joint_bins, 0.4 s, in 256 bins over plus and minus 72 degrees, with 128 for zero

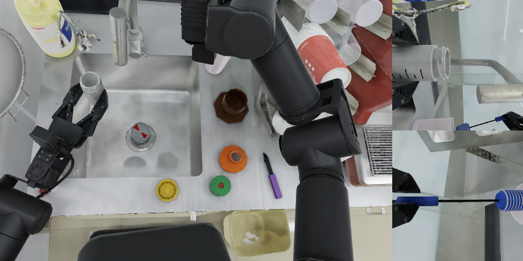R joints -71 -20 41 -86 84 -52 96, 674 -157 633, 80 -39 -45, 31 92 -23, 15. L joints 15 33 -14 -114 24 -5 -1, 483 155 413, 91 -42 0, -42 -91 -1, 52. Camera 147 -7 1165, 28 -13 -95, -3 -99 12

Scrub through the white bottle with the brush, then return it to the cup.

128 128 128 128 128 128 128 1 128 128 128 128 128 128 128 24
